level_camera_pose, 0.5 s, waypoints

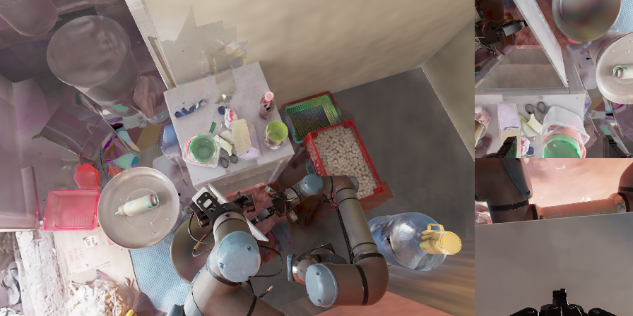R 71 1223 53, -84 1 -54, -6 -100 7, 0. L -37 797 96, -14 88 45, -96 0 -29, 88. Camera 1705, 0 96 26, 100 0 0
R518806263416501446494400507000 L491699274486588545404500471088

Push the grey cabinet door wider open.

R514806261418499442496400508000
